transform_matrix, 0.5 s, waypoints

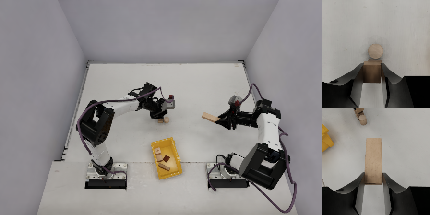R 214 -259 168, 42 81 -41, 87 -49 -8, 30. L 294 23 70, 4 -69 -72, -100 -3 -2, 30. Camera -169 29 963, 50 0 -87, 0 -100 0
right matrix: 0.270 0.868 0.416 0.214 0.323 -0.489 0.810 -0.259 0.907 -0.084 -0.412 0.168; gripper: 0.030
left matrix: 0.013 -0.999 0.036 0.294 -0.719 -0.035 -0.694 0.023 0.695 -0.017 -0.719 0.070; gripper: 0.030

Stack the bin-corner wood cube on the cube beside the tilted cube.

right matrix: 0.270 0.868 0.416 0.214 0.322 -0.489 0.811 -0.259 0.907 -0.085 -0.412 0.168; gripper: 0.000
left matrix: 0.033 -0.999 0.041 0.291 -0.732 -0.052 -0.680 0.025 0.681 -0.008 -0.732 0.063; gripper: 0.000
